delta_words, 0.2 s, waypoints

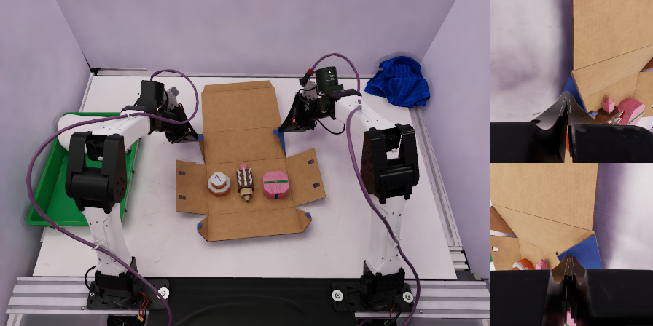R 113 863 654, -64 68 35, 75 65 11, 0. L -151 881 631, 52 72 45, 79 -61 5, 0. Camera 943, 0 85 52, 100 0 0

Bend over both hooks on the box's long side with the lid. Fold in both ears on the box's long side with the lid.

R right 29 down 15 away 2 tipnear 1 cw 3 tipright 5 L left 14 tipnear 1 ccw 2 tipleft 3
